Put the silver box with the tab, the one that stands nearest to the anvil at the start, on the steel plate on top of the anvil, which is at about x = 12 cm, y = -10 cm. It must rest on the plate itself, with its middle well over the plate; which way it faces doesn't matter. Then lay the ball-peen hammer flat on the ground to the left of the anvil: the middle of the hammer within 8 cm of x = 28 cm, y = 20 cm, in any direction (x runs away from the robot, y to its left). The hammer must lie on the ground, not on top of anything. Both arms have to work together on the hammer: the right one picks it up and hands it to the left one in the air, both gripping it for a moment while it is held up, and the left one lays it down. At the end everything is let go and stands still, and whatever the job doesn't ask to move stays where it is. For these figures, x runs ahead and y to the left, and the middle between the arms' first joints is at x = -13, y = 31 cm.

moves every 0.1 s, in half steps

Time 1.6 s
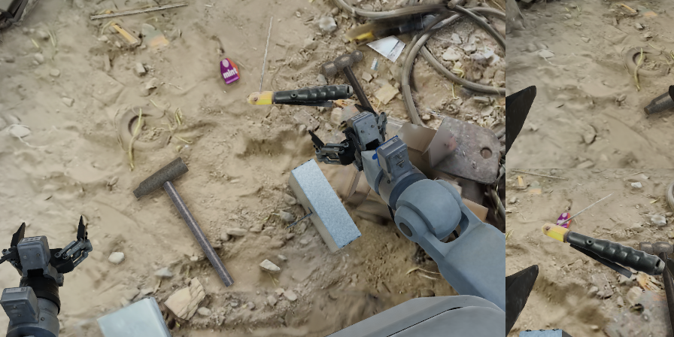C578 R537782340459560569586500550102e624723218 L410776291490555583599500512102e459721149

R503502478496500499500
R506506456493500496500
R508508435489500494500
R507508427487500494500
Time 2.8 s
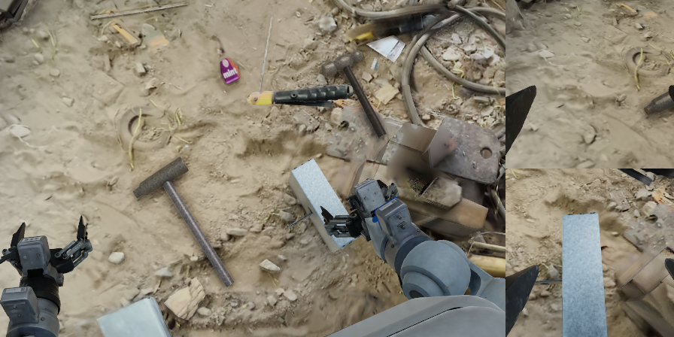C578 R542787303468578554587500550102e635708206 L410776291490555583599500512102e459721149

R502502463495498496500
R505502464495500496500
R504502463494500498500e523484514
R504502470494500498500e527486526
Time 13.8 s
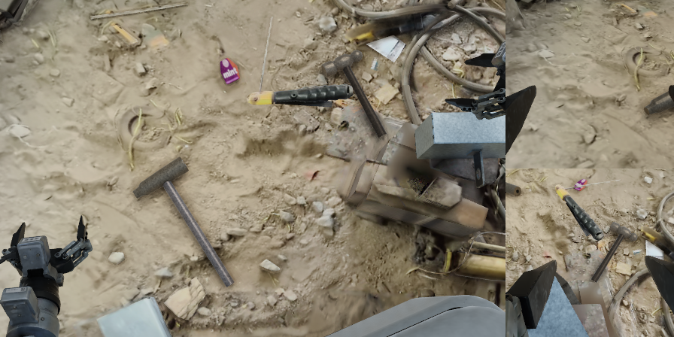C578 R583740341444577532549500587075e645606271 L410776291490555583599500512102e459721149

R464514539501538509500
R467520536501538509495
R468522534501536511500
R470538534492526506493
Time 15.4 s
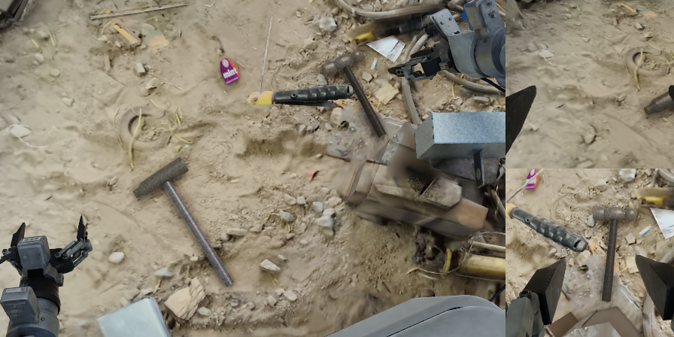C578 R570778364456586525580525555058e653677277 L410776291490555583599500512102e459721149

R498574527479506500494
R501548523488504498500
R505548523489504496495
R500560521484504499495
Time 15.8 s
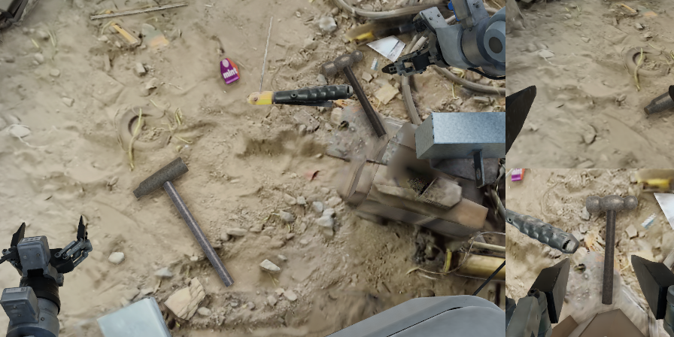C578 R569789367457589516581531550052e647681287 L410776291490555583599500512102e459721149

R499570523482504498500
R505550523486504498500
R508540520489504496500
R507538517490504497500
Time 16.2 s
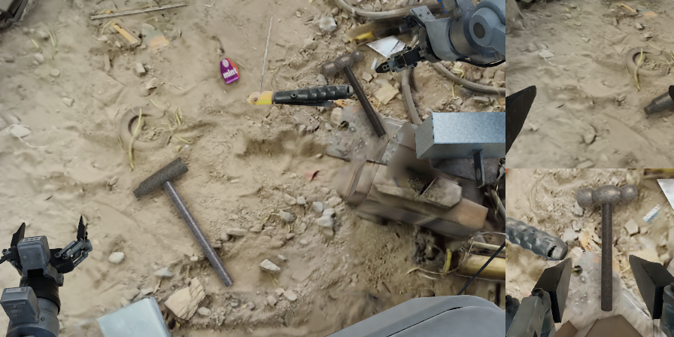C578 R568799371457590509582535545050e638682297 L410776291490555583599500512102e459721149

R504538514490502497500
R503530511492502499500
R505524512494502498500
R506520508494502498500
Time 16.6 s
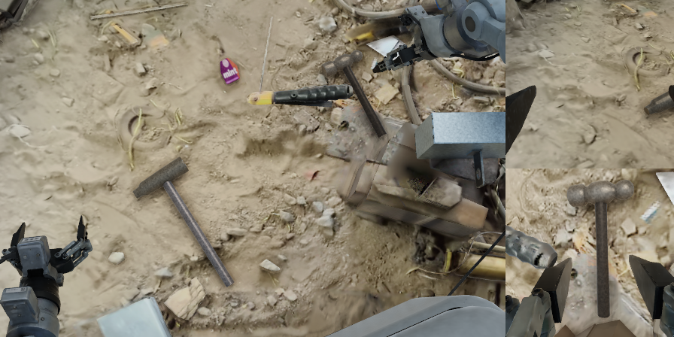C578 R568804372458591504583537542050e632683302 L410776291490555583599500512102e459721149

R502518507
R504516508496502499500
R503516505e478492522
R502514507496502499500e475490525
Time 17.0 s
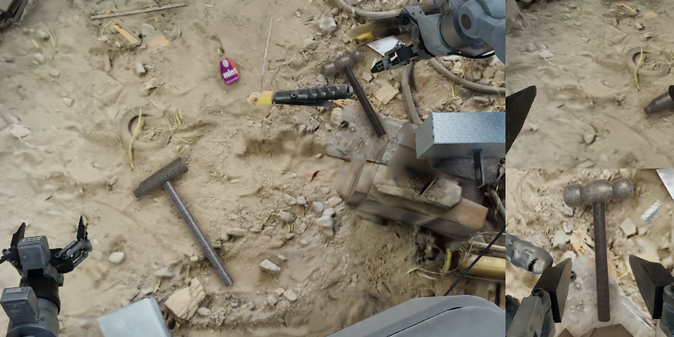C578 R568807373458591502583538540050e629683305 L410776291490555583599500512102e459721149

R504512506
R505506504
hold
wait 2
R491520501497500501493
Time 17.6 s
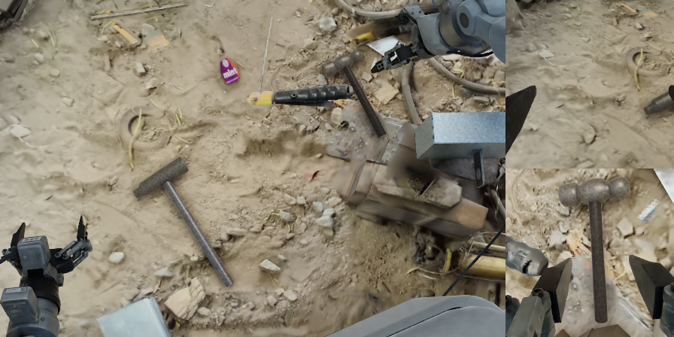C578 R568808374458591502584537540050e627682307 L410776291490555583599500512102e459721149

R483538501497500501493
R475560498496498499489
R478568497496498499492
R479564500498500499495
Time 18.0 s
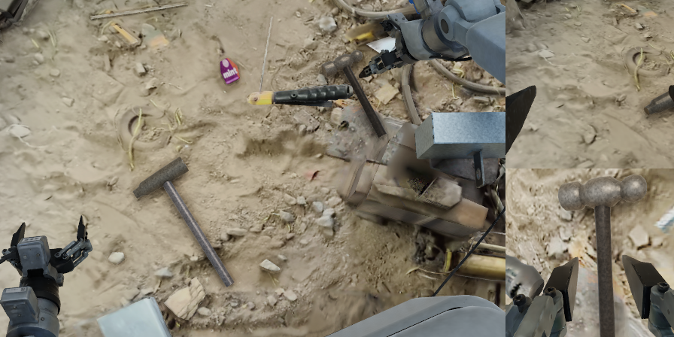C578 R562819374457590499582540540038e617690310 L410776291490555583599500512102e459721149

R494542498e457516515
R498534499499500497491e462510515
R497532501499498497491
R489532503500500500494
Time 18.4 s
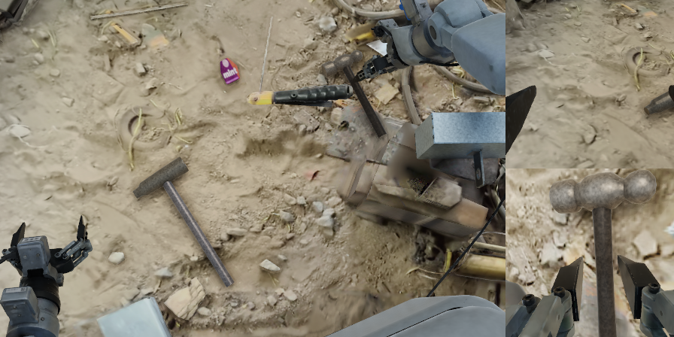C578 R559825374457590498582540540030e609693312 L410776291490555583599500512102e459721149

R496530499
R501524498
R496520499
R496518499
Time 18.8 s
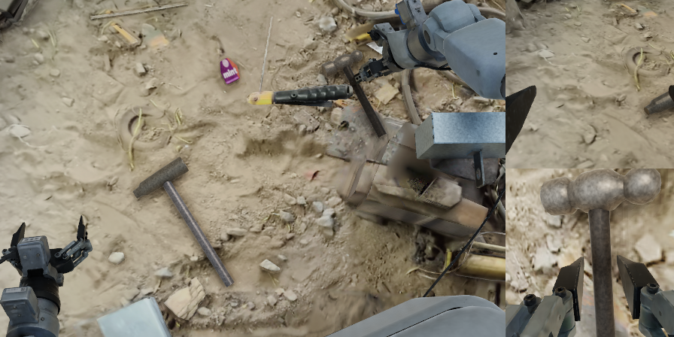C578 R558829374457590498583540539029e604697312 L410776291490555583599500512102e459721149

R496518499e477504505
R499518497e477504505
R501514498
R499506502
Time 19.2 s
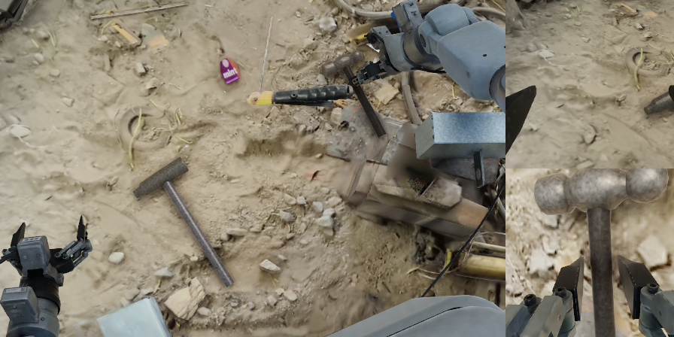C578 R557832374457590498583540540029e600698313 L410776291490555583599500512102e459721149

hold
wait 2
R499502497
hold
hold
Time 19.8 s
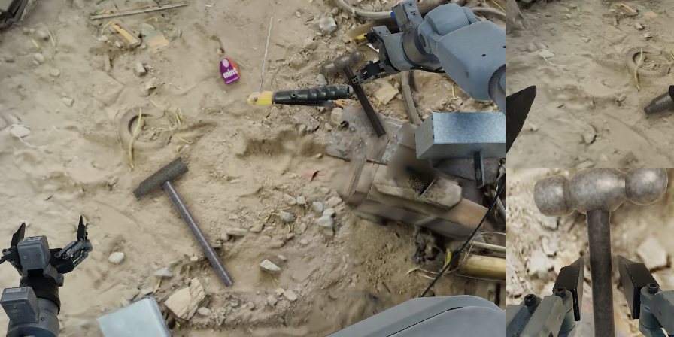C578 R557832374457590498583540540029e600698313 L410776291490555583599500512102e459721149

R501502498500500500470
R501502498500500500470
R500500500500500500480
R500500500500500500481
R500500500500500500481
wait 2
R499488502 L513500506499508504500
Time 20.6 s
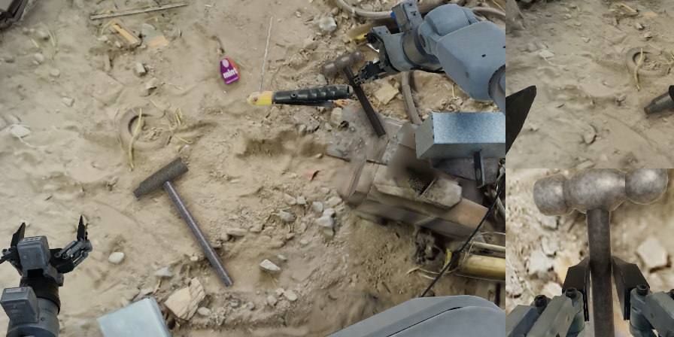C578 R557832374457590498583540540020e601698313 L410776291490555583599501511102e459720149

R499476504 L526498511498514506500
R499454510 L548496520496524511492
R494436523 L563494527497532516492
R487428527 L572492532497536516489
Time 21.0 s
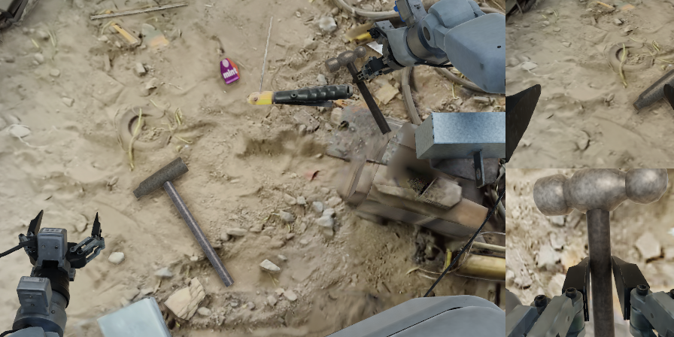C578 R559827374459591498583539540020e606693314 L418776294498557582600508497096e453719149

R481428525 L570494529495536515493
R472424522501488503490e507444523 L565492527496534513491
R467420525504478501490e491440529 L557492525498530512494
R469428524504478501490 L544496519499524510500
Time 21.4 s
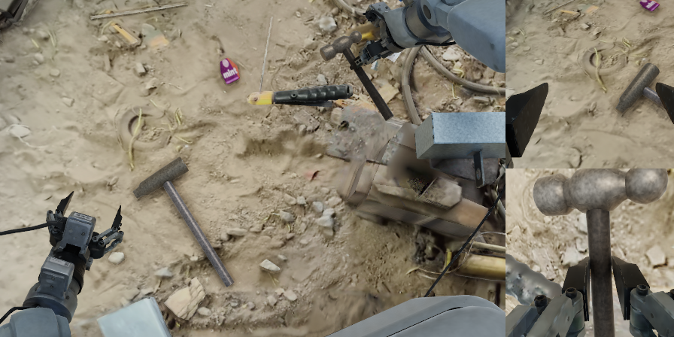C578 R555814377459591495580538546020e608683317 L430775299511560580595518474085e444716152

R464434514502476501490 L546496519497524510494
R458434507502472501490 L552496521496526511494
R455438509503478503490 L546494521499522510500
R450448492503476503490 L546496519497524510493
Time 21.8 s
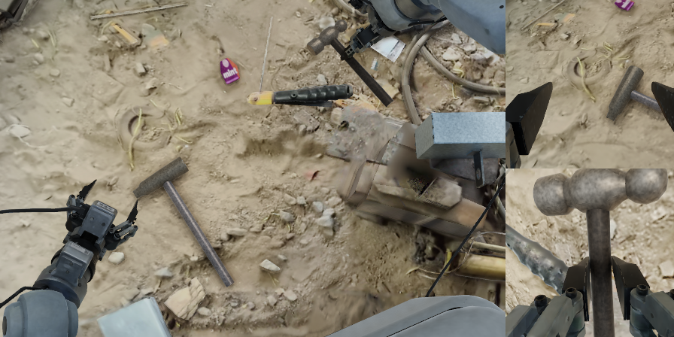C578 R548803378460591490571538559020e605676321 L438774302519562576588524459079e437715156

R449460471502470501490e474452521 L552496521496528511495
R450466473501476503490e470454520 L542494520499522510500
R449472469502476501490 L543494516499522508494
R456480460503476499490 L545496517497524510494
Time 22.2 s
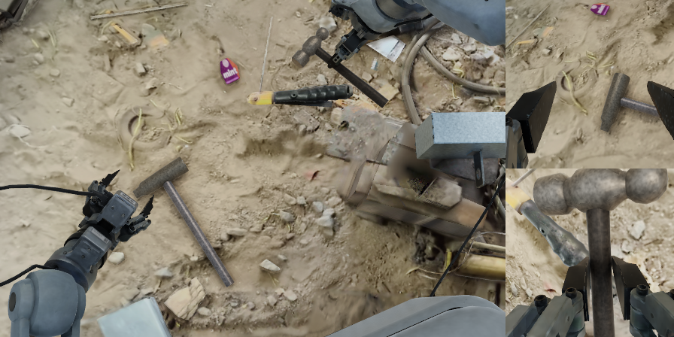C578 R540798371464592483559536572020e601668324 L448774306527566570577529443072e430715163

R446482453502474501490 L542494520496524511500
R436478452501474503490 L544496519496524511494
R440478453502474501490e464464514 L546496519498524512495
R443480454504474501490e460462514 L544496519499522510500
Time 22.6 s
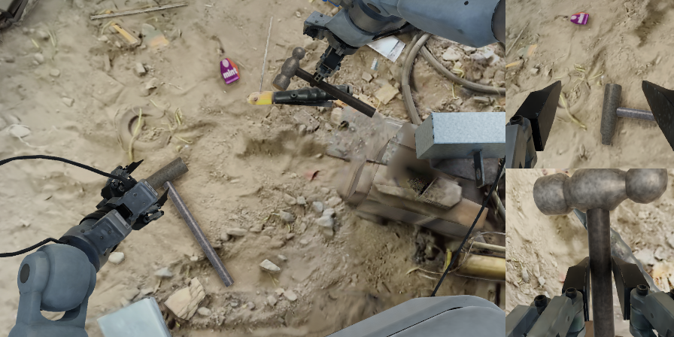C578 R531796361468592478547536581020e597665326 L456773309532569564565533432066e426715171

R446480453504472501490 L544496519497524510493
R448480452502472501490 L544496519496524511494
R446480453502474501490 L542496520499524510500
R442478452501474503490 L546496519497524510494
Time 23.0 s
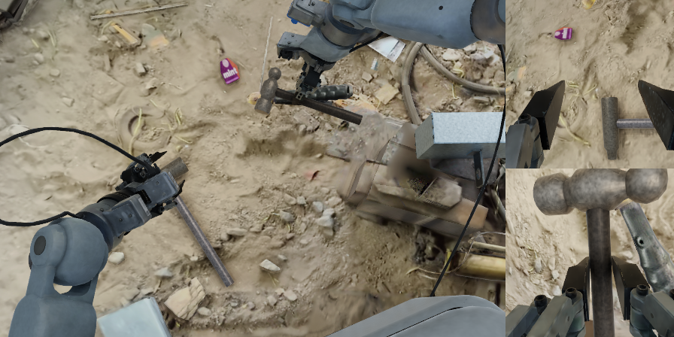C578 R521794351473593474531534589020e590660328 L464773312537573557550536421060e423716180

R444480452502474501490e445468507 L544498519496524511495
R446482453502474501490e439466507 L546494521499522510500
R446480453502472501490 L544496519497524510493
R452482455502474501490 L544498519497524510494
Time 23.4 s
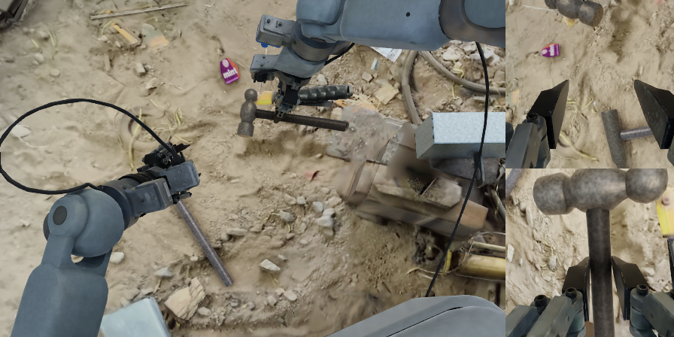C578 R511792340479593470512533594020e579655329 L474772316541578548532537413052e421717192

R449482456502476501490 L539496521499522510500
R463484471500484500490 L527498513498514506500
R471486480500488500490e461478498 L522498509499510504494
R476488484502488501490e463476498 L518500508498510506495
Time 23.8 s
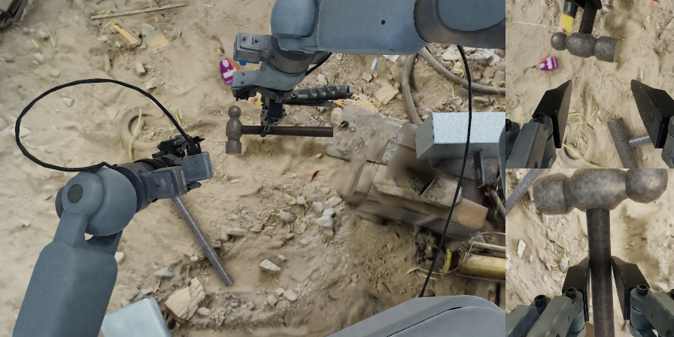C578 R505791334483593468502533594020e572653329 L479772318541580544522538410049e421718200

R472486482502488501490 L523500507498512506500
R478488484502490501490 L516498507499510504500
R483490488502492501490 L513500506499508504500
R484490491499494502490 L511500506499506502500
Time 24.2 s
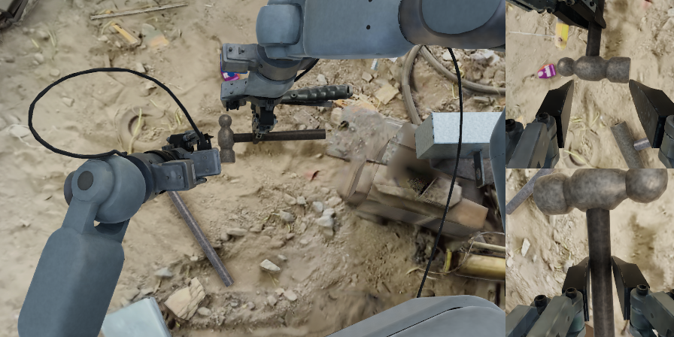C578 R501790330485593467495532595020e567651328 L482771320542582540514537408046e422718205

R484490493499494502490 L511500504499506502500
R483490494e480488498 L510502503
R483490494502494501490e480486498 L511500504499504502500
R486490498502494501490 L510500503499506502500
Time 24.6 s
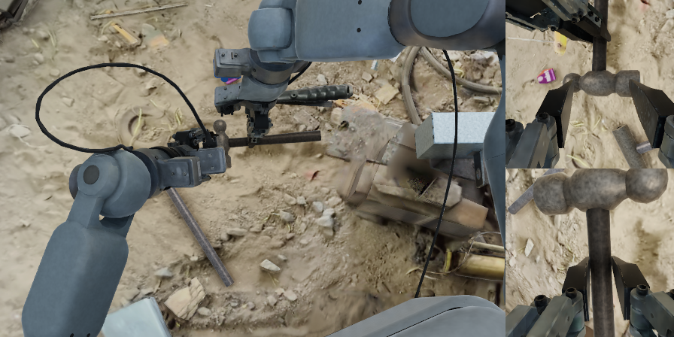C578 R499789328487593467491532594020e564650328 L484771320542582538511537408046e422718208

R490492499 L506500502
R493492502
R495492503
R493492502
R493492502
R495492503
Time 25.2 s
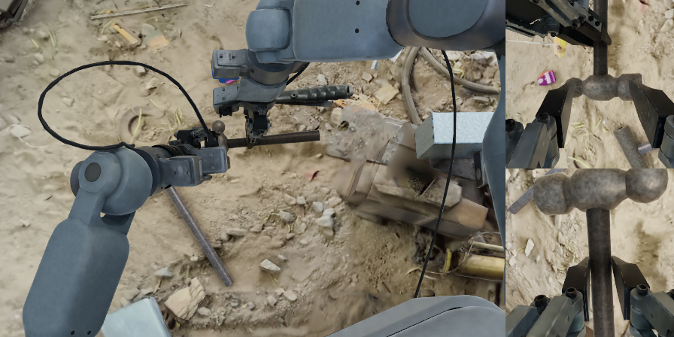C578 R498789327487593467491532594020e563650328 L485771321542583538510537408046e422718209

R495494503
R497496501
hold
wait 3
L506514506
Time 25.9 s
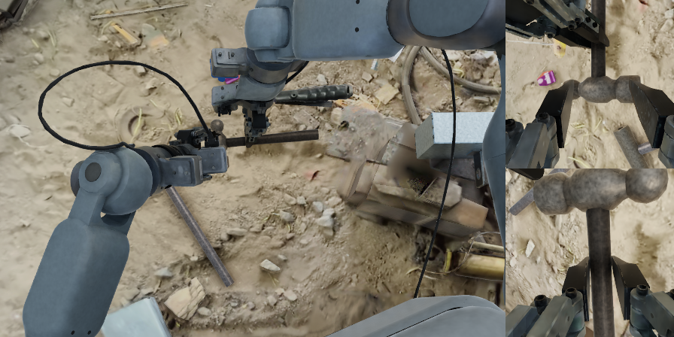C578 R498788328486593467490532594020e563650328 L485772321542583538509537408046e422718209

L513528513
L522544518
L521548519
L520544517
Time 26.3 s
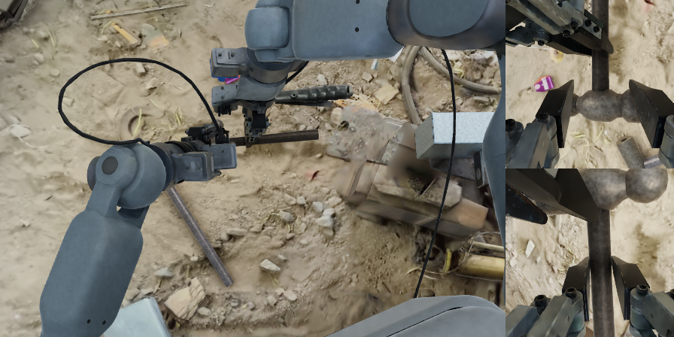C578 R498788328486593467490532594020e563650328 L488778324542582538509537408046e426721211

L510526509
L508520509
L509520511
L511522510
